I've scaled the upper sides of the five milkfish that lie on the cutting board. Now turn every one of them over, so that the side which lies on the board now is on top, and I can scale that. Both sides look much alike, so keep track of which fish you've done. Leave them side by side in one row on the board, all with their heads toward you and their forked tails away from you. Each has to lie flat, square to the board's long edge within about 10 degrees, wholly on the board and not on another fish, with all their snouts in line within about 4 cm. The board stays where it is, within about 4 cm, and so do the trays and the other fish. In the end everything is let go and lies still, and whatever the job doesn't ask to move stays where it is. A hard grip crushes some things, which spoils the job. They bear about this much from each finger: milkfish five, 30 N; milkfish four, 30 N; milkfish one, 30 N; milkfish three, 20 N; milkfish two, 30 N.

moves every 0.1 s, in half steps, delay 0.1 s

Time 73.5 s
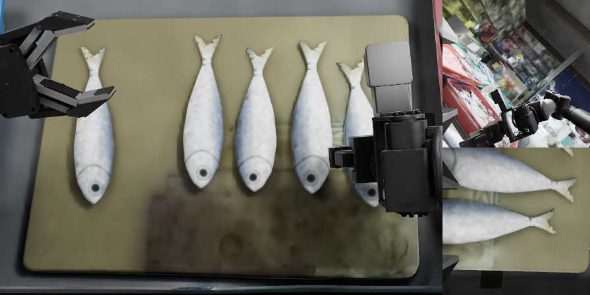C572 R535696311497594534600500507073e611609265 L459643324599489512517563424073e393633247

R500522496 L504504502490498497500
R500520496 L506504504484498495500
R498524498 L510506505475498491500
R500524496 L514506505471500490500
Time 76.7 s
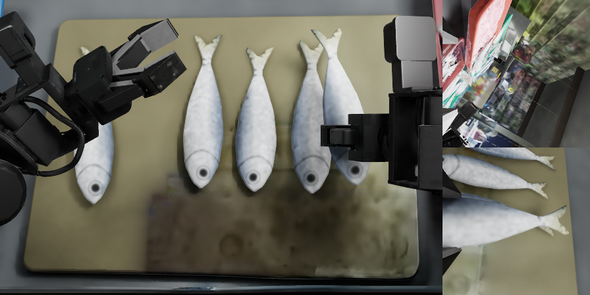C572 R526685315464587534593534510052e617607259 L478651332590480539523445420073e390632240

R483480513501500520500 L506502506486498495500
R479478515501500522500 L508506504484500495500
R485482515501500518500 L506502506488500495500
R485484513501500518500 L508500506488498495500
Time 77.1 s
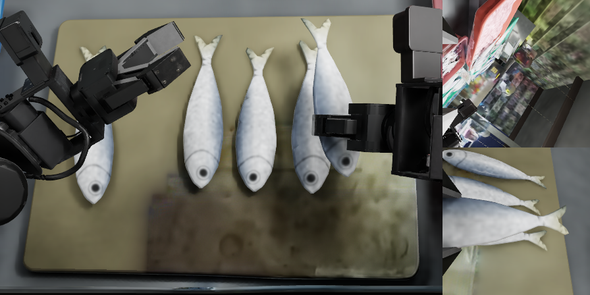C572 R522682317452581534587547511052e618608258 L479652333589481542521436426073e390633240

R483480513501500522500e503512490 L508502508486498495500
R481480515499500522500 L510502505484500495500
R487484513499500516500 L506500506488500497500
R485482513501500518500 L506498506488500495500
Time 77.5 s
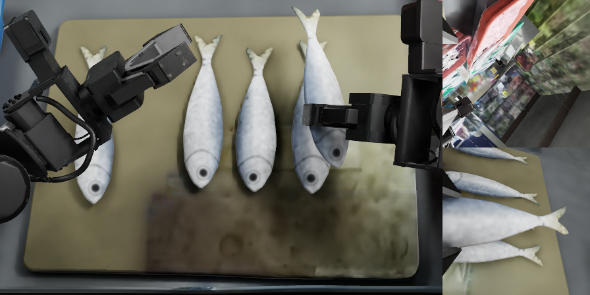C572 R518679319441574533580559511052e618609256 L481652334588482544519428433073e390633241

R479480513501498522500 L506500508486498495500
R481480515501500522500 L510500505484498495500
R485484513501500518500 L508500506488500495500
R481482511501498518500 L508500506488500495500
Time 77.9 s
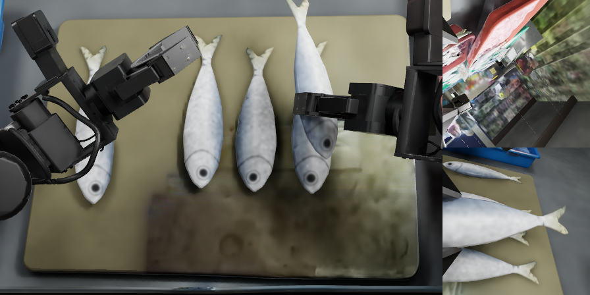C572 R514676321430564533570570512052e618610256 L483653334587484547516420442073e390633241

R479480513501498522500 L506502508486498495500
R477478513501498524500 L508500506486498495500
R483484511499500518500 L506500506488500497500
R483482511499500518500 L506500506488500497500
